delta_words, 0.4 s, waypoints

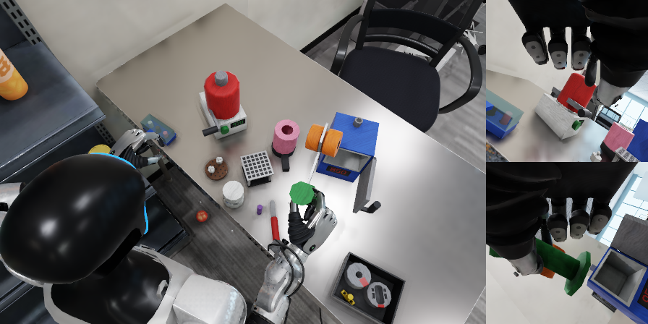R 122 588 228, -36 -19 91, -87 42 -25, 20, tips 13 -87 136, 13 -121 134, 15 -88 86, 26 -92 78, 38 -100 70. L -194 641 354, 85 51 9, 14 -39 91, 20, tips 7 87 129, 6 123 129, 11 95 81, 26 99 78, 41 102 69. Camera 781, 0 89 45, 100 0 0

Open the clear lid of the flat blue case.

R left 22 down 32 away 6 tipnear 9 ccw 2 tipright 28 close 20t500501500l500500500 L right 0 tipaway 0 open 2t500501500i500499500
